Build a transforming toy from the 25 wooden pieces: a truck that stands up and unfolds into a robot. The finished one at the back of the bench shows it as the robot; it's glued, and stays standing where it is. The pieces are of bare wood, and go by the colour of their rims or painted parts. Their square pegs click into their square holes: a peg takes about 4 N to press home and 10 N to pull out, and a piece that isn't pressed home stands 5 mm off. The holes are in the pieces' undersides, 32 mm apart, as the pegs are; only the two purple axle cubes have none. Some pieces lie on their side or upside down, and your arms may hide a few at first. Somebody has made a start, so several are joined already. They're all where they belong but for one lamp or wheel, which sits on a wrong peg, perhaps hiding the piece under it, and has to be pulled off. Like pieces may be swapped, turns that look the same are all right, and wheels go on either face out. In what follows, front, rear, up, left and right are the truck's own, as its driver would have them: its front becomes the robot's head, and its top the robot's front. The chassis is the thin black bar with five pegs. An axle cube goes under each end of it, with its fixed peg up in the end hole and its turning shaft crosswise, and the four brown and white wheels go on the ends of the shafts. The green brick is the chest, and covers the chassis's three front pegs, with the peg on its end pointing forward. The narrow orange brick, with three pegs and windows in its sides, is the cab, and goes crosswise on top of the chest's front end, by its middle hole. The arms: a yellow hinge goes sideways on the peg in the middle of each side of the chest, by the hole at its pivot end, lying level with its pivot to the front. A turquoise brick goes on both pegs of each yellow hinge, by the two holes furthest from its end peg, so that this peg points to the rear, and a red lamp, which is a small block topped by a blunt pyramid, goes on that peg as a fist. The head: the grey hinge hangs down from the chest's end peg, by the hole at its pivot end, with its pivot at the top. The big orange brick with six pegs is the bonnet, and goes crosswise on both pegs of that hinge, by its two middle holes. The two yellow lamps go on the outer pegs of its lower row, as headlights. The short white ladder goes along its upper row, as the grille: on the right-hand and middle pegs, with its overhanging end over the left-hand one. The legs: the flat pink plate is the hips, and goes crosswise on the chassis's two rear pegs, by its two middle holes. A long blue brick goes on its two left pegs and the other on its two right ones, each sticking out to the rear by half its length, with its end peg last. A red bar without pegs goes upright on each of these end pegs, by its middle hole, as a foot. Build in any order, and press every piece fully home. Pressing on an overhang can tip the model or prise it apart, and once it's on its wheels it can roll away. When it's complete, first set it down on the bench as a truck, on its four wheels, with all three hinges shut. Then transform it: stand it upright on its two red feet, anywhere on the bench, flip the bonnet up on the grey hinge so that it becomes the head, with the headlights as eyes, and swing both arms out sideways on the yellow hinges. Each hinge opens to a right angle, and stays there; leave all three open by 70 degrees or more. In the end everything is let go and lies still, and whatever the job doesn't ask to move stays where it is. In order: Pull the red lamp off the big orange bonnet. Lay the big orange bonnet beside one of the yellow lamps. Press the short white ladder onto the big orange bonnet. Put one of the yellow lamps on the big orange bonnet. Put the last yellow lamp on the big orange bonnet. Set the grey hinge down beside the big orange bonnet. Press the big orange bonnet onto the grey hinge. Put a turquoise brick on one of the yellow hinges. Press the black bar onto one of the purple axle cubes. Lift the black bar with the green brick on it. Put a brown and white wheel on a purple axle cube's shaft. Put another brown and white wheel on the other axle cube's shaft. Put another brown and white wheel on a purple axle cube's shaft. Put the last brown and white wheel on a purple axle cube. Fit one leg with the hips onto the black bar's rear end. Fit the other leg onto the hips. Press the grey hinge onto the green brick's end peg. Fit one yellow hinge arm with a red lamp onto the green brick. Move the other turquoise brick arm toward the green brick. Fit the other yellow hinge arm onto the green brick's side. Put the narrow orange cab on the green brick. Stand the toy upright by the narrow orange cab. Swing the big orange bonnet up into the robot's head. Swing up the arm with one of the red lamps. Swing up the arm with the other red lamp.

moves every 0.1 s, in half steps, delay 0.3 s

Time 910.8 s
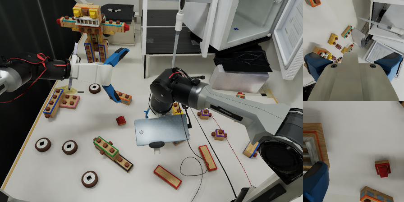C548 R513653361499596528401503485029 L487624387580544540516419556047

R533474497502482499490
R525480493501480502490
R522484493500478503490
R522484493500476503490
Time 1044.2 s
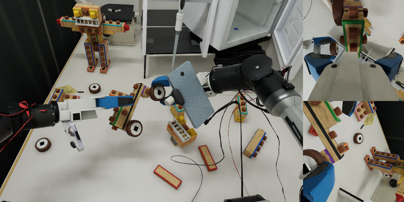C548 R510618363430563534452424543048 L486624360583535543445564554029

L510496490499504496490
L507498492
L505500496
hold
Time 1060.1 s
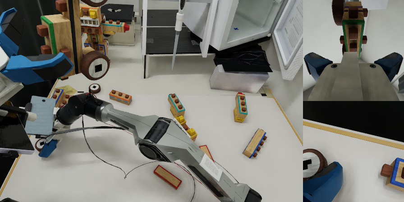C548 R408677349433574495485493599075 L466542325570467564434505575029

R496490498
R497492500
R497492500
R497492500
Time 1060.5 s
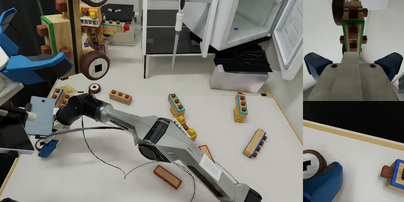C548 R408677349433574495485493599075 L466542325570467564434505575029

R498494501
R498494501
hold
hold
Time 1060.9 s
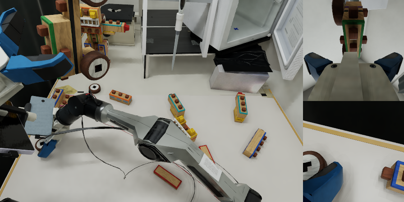C548 R407677349433574495485493599075 L466542325570467564434505575029

hold
hold
hold
R502502499500498500460
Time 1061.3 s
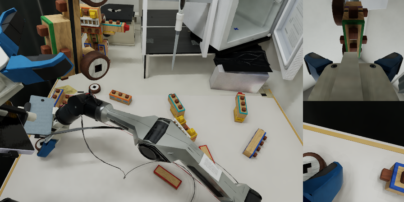C548 R407676349432573495485493599075 L466542325570467564434505575029

R503502500500498500460
R502502499499500498460
R502504499499500498460
R502504499499500498460
R504506499499500498460
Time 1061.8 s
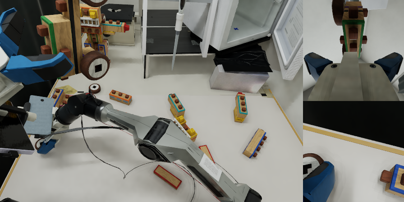C548 R407676349432573494484492598048 L466542325570467564434505575029

R503506500
R503506500
R503482500
R503458500
R519444518497504500490
R537440537494510499490
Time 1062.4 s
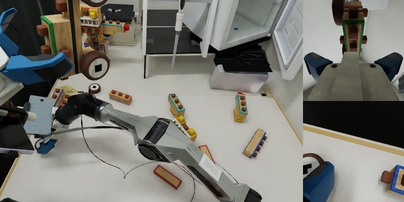C548 R407676348432573494483493598048 L466542325570467564434505575029

R541448542494512499490
R551450552493514501490
R558454551490514500490
R560458547488514501490
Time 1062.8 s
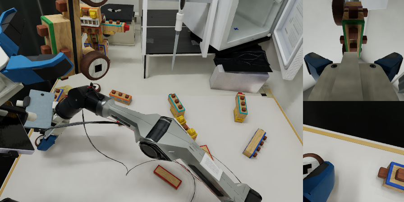C548 R409669350433574493485496599048 L466542325570467564434505575029

R564456546487516503490
R566456542485516504490
R565456538487516503490
R568458535488516504490
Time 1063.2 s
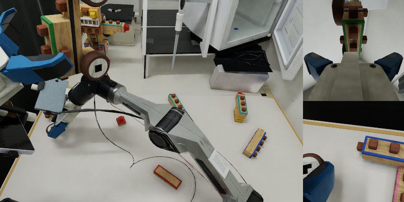C548 R419663359433574495494501600048 L466542325570467564434505575029

R572458533487516506490
R569460530487516506490
R572458530487516506490
R574460526487516506490
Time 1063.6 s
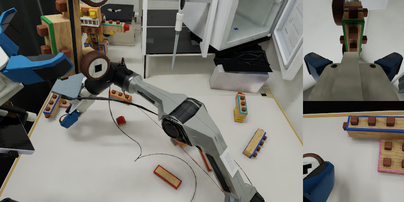C548 R430658366432573496504509600048 L466542325570467564434505575029

R574462520487516506490
R576462516488518507490
R578462512486518508490
R575462512486518508490
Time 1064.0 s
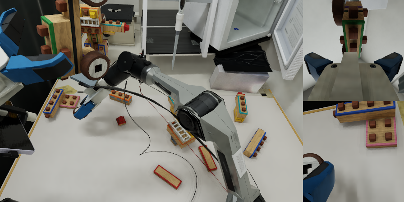C548 R442653371430571498514517598048 L466542325570467564434505575029

R575462512487520510490
R578464505487520510490
R577466501487520510490
R577466498487522510490 L502508516505494509490
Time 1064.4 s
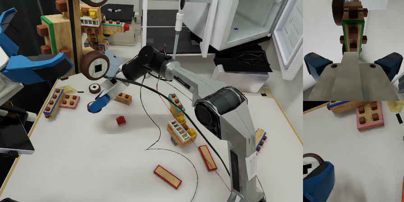C548 R454649374428570500522524595048 L466542325570467564434505575029

R579466494486522511490 L506518533506490518490
R578468492486522511490 L507524545509484524490
R579470487487524513490 L506532559508482529490
R578472479486526514490 L504534563510480533490
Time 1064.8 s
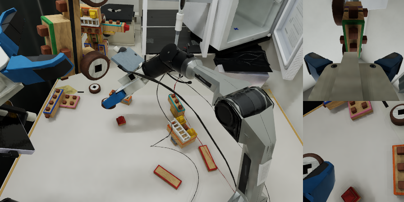C548 R467644375426567504533532589048 L466542325570467564434505575029

R568476477488522514490 L500532558511480530490
R551494475490520513490 L498536562512478534490
R538510468491518512490 L497542571512478539490
R520512477493512508490 L498550578515478544490
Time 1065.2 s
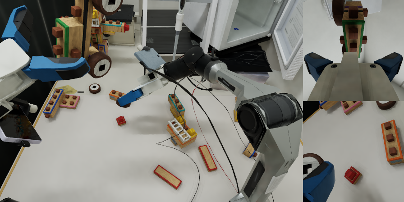C548 R483639374423562511544541580048 L468547332570475567429490570029

R509504493498508504490 L498552575514478547490
R502494506502506503490 L501552566514484547490
R502492506 L498550562516486546490
R501494504 L492552565516486549490
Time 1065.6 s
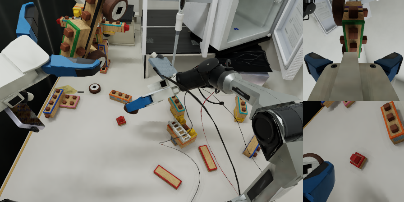C548 R488641368421559513548548574048 L468554343566484574425470560029

R502496503 L494554563514488547490
R502496503 L494558561511490547490
L491562560514490550490
L487566561512492551490
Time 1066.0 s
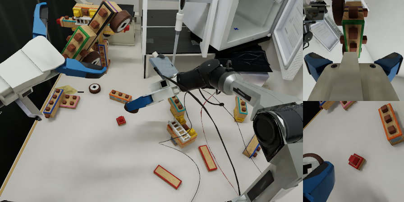C548 R489640369420559515549547573048 L468564353562495578432448551029

L483566562512492551490
L485546542507494535490
L486546537507498535490
L482552542508498539490
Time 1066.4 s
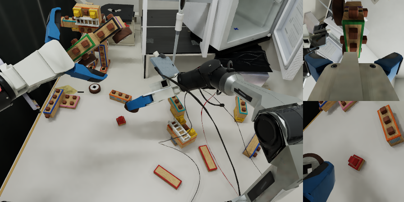C548 R489640369420558516549547573048 L467574363559506581445429545029

L486540534508498532490
L486544534509500534490
L480554539507500538490
L482542532508500532490
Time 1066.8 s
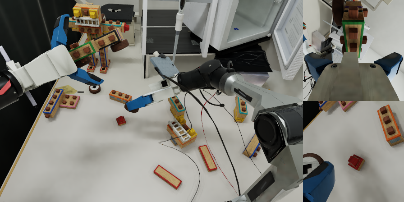C548 R489640369420558516549547573048 L464584369555515582460419542029

L481550530506502533490
L478558533505504539490
L483548526505504532490
L483554524506508536490
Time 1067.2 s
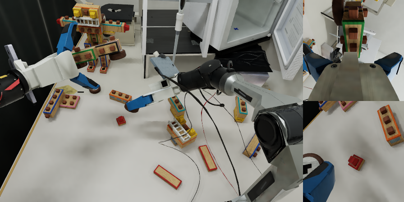C548 R489640369420558516549547573048 L462593375552523582475412540029

L482562522507510541490
L481574518507514548490
L480578513507516548490
L486580501507520548490
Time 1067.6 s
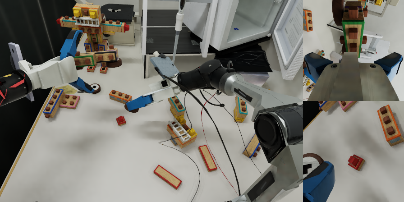C548 R489640369420558516549547573048 L459602379549530582492408539029

L491582492506522546490
L498580478506526543490
L502578470506528543490
L508572461507530541490
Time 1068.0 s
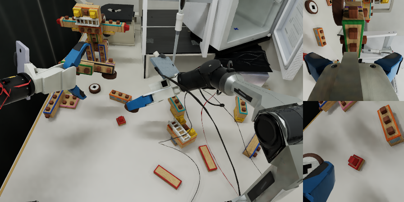C548 R489640369420558516549547573048 L456614382547539579519408534029

L513570455508532539490
L516568449507534538490
L517566444508536537490
L519564440509536534490
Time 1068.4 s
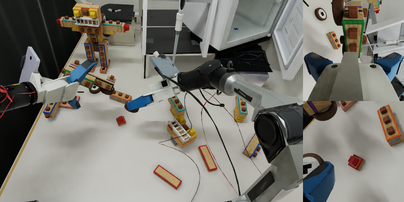C548 R489640369420558516549547573048 L455626377548546574544414526029

L521560436508536529490
L518548445505530522490
L523538451497520505490
L526528459488510491490
